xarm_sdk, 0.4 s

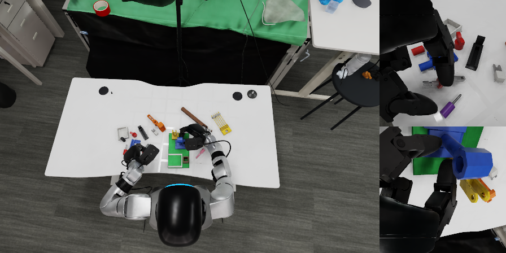R 319 -3 50, -27 56 -78, 78 60 17, 17, tips 5 74 132, 3 99 127, -42 45 65. L 241 179 69, 7 -38 -92, -90 -42 10, 26, tips 14 -68 126, 13 -102 132, -36 -43 60. Camera -3 -33 1091, 36 0 -93, -2 -100 0
right.set_servo_cartesian([318.7, -3.0, 50.2, 167.7, -36.9, 135.1])
right.set_gripper_position(148)
right.move_thumb(4.6, 73.9, 131.6)
right.move_index(3.1, 98.7, 127.1)
right.move_middle(-42.4, 45.3, 64.6)
left.set_servo_cartesian([240.8, 178.6, 68.8, 174.0, -21.9, -63.0])
left.set_gripper_position(226)
left.move_thumb(14.3, -68.3, 125.9)
left.move_index(12.6, -101.5, 131.5)
left.move_middle(-36.3, -42.7, 60.5)

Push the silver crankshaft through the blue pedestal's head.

right.set_servo_cartesian([318.6, -3.0, 50.1, 167.8, -36.9, 135.1])
right.set_gripper_position(203)
right.move_thumb(4.7, 74.2, 131.6)
right.move_index(3.1, 98.8, 127.1)
left.set_servo_cartesian([232.3, 214.2, 47.1, 192.2, -16.8, -46.5])
left.set_gripper_position(196)
left.move_thumb(14.1, -67.5, 126.1)
left.move_index(12.4, -102.4, 131.7)
